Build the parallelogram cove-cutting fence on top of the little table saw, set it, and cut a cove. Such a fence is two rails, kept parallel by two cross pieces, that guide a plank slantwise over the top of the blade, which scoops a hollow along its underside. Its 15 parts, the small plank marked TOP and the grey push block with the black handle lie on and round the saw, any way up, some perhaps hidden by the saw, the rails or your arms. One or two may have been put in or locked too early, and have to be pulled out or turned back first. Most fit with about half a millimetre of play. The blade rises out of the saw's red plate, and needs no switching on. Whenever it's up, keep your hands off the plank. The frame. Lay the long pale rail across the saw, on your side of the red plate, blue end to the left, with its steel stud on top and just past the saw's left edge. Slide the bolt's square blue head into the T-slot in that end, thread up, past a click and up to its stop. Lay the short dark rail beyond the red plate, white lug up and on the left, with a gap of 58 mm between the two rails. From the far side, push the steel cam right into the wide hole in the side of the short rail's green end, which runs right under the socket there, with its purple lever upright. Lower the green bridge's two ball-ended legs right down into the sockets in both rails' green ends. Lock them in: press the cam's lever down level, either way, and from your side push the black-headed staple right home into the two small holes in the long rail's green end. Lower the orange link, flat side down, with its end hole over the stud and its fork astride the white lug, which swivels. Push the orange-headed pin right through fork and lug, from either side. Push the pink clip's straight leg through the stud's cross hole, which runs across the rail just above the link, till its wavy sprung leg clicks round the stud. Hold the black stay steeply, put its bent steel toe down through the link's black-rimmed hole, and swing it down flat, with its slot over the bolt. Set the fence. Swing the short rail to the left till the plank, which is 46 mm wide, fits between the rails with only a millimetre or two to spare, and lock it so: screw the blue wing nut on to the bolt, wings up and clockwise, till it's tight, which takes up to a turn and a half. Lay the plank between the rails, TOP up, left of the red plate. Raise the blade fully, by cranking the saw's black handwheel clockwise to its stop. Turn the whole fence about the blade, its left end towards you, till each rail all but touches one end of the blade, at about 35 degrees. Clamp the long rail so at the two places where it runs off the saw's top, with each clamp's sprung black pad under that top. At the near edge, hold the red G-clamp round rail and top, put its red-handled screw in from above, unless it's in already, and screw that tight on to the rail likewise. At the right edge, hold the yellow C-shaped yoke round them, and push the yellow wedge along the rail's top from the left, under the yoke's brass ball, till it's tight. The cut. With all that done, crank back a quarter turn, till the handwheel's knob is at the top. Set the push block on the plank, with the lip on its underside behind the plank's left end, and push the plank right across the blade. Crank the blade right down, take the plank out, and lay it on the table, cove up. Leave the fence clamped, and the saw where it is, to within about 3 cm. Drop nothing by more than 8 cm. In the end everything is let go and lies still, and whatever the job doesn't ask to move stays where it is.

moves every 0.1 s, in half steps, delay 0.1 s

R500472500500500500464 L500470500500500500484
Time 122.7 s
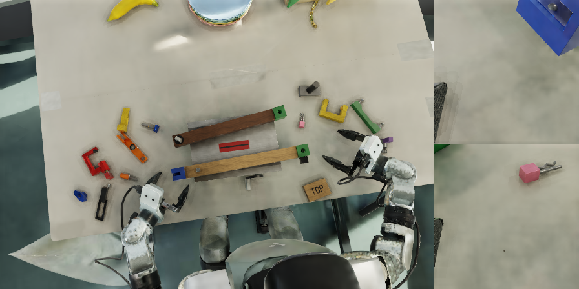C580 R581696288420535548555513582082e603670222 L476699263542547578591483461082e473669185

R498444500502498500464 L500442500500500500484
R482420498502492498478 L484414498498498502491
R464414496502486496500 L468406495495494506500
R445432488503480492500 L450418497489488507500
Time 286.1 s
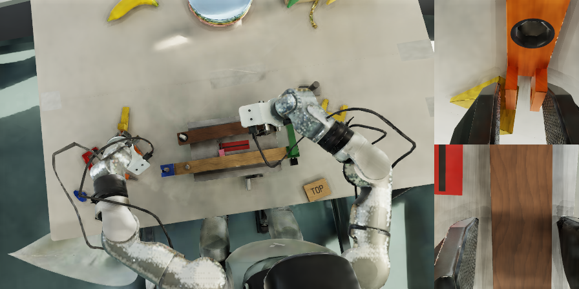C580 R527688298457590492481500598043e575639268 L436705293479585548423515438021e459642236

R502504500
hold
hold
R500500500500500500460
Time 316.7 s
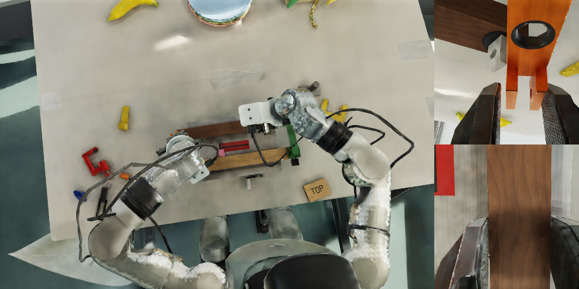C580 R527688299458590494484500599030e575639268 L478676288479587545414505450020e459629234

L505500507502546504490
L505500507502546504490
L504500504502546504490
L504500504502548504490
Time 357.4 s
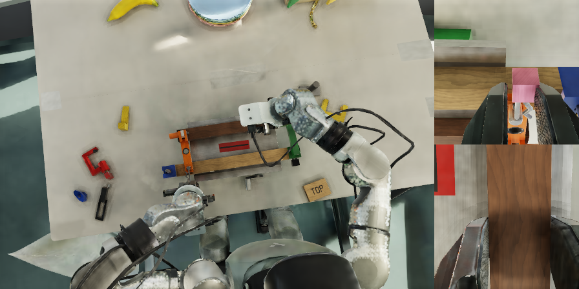C580 R527688299458590493484500599030e575639268 L486682259494594535401500483013e457620219

L499508494
L501506494
L501504492
L501504492
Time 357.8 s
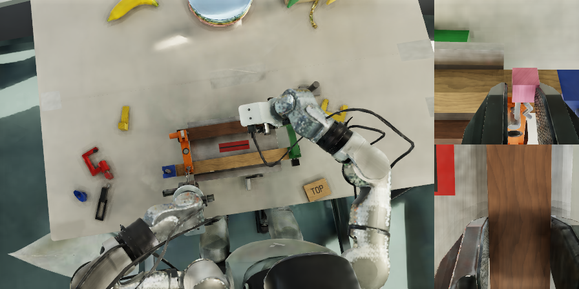C580 R527688299458590493484500599030e575639268 L486682259494593535401500483013e456621219

L501504492
L501504494
L500504496
hold
hold
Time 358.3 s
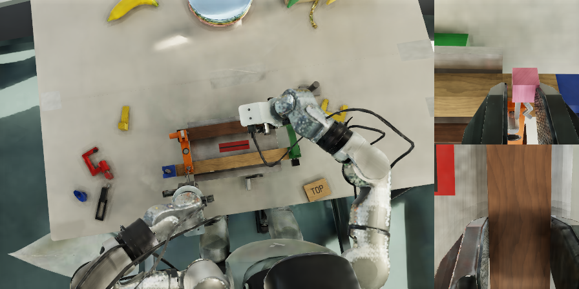C580 R527688299458590493484500599030e575639268 L486683259494594534402500483013e456621219

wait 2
L502500498498500500490
L504498496496500498490
L504498496
L504498498
hold
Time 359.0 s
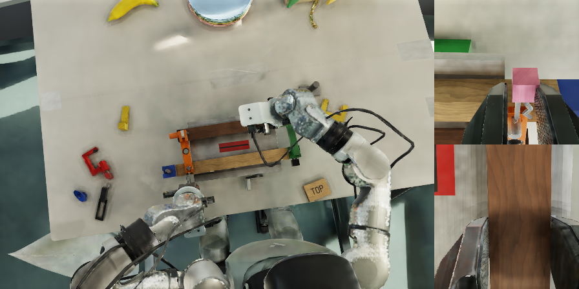C580 R527688299458590493484500599030e575639268 L487683258495595532401500483013e456621219

hold
L502498502
hold
L502498502
L500498502
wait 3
L500500504
L499502508
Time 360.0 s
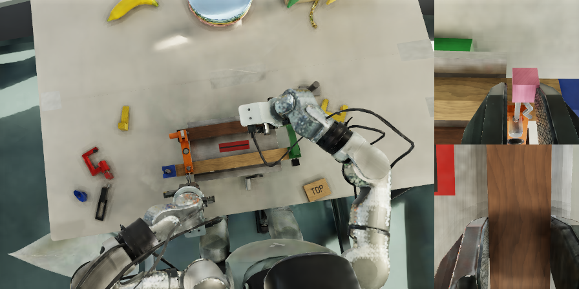C580 R527688299458590493484500599030e575639268 L487683258495594532401501483013e457621219

L497502510
L497502510
L497502508
L499502508
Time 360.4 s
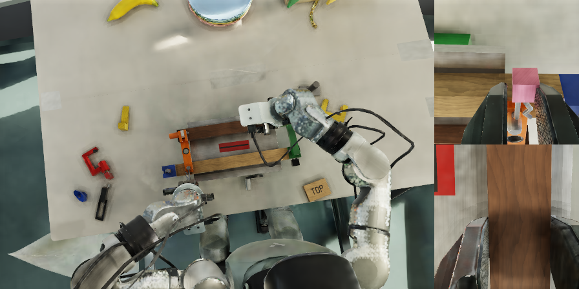C580 R527688299458590493484500599030e575639268 L486683260495594532401500483013e457620220

L499500506
L500500504
hold
hold
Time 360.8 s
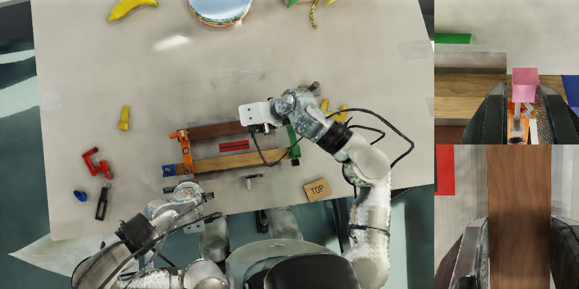C580 R527688299458590493484500599030e575639268 L486683260495595532401501483013e457620221

hold
hold
L498500504
L498500504
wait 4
L499500508
L498500514
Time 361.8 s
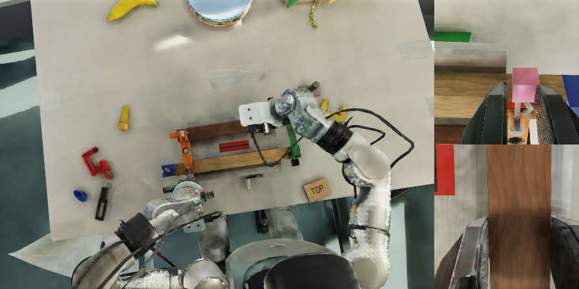C580 R527688299458590493484500599030e575639268 L486683261495595532401501483013e457620221

L497498512
L497500512
L498500514
L498498516
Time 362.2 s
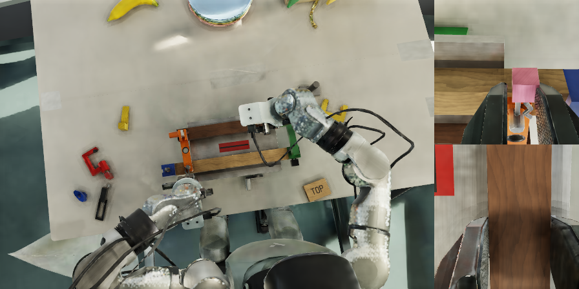C580 R527688299458590494485500599030e575639268 L486684263495595532401500484013e457620223

L499498508
hold
hold
hold
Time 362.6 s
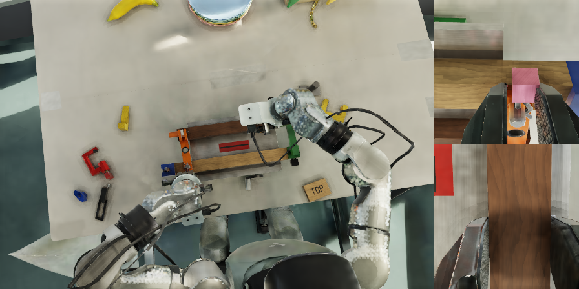C580 R527688299458590494485499599030e575639268 L485683265494594532401500483013e458620224

L502500500500502500514
L500498500500500500512
L500498500500500500509
hold
hold
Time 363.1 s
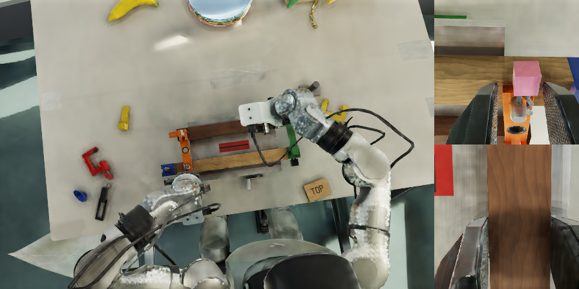C580 R527688299458590494485500599030e575639268 L485683265495594533401500483024e457620223

hold
L501472492500500500506
L502442484500500502506
L502412480
L504404478
L504392484
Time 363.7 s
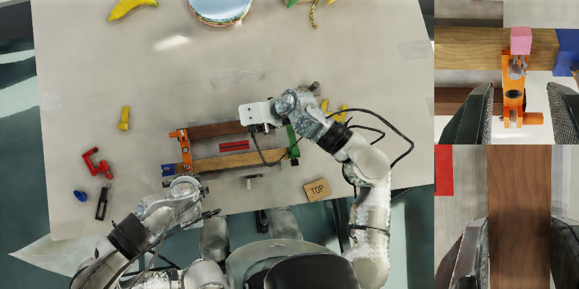C580 R527688299458590494484499599030e575639268 L485671264493593535402499483029e457618219

L503386488494500497500
L503380492
L503378494
L502422496
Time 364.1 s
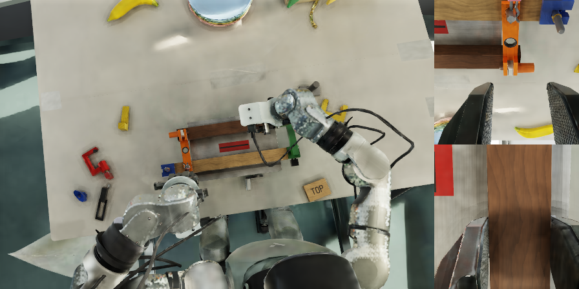C580 R527688299458590494484499599030e575639268 L486650263493593536401499483029e459615218

L495474493492496497500
L491514493486494498500
L496508498494498499500
L498504500
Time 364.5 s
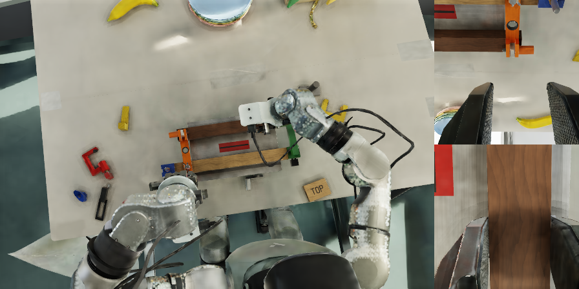C580 R527688299458590494484499599030e575639268 L486643262494594534401500483029e460611218

hold
hold
Le500500502
L502502500e500500502
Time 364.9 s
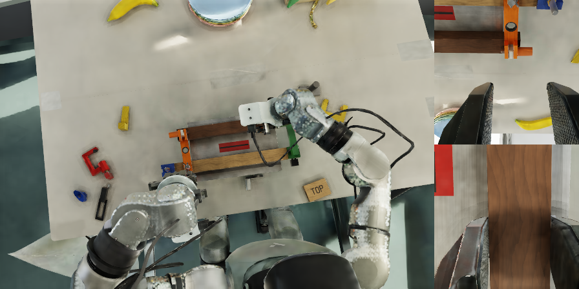C580 R527688299458590494484499599030e575639268 L485643262494594533402500483029e460611218

L504502502498498498500e500500504
L506502503499498494500e500500504
L508502505497496492500e499502506
L510502505497494490500e499504508
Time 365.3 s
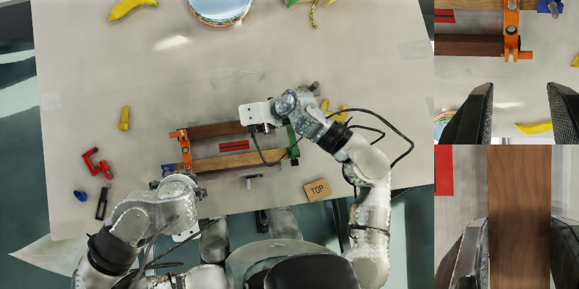C580 R527688299458590494484499599030e575639268 L486644262495595532402501482029e460611219

L511504507495494489500e499506510
L513502509497494488500e499506510
L515502510496492485500e499508512
L515502510496490481500e497510512
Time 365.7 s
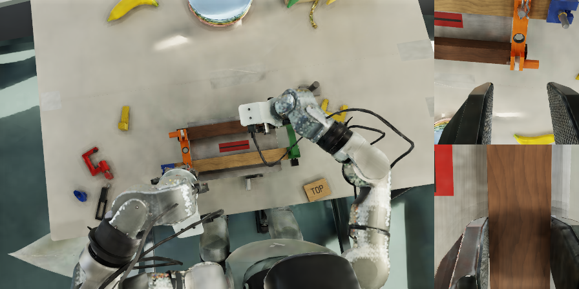C580 R527688299458590494484499599030e575639268 L487646263500596527403506478029e460612220

L517502512496490481500e497512512
L519502514496488479500e497512512
L519502514496488477500e497514512
L519502514495486475500e495516512
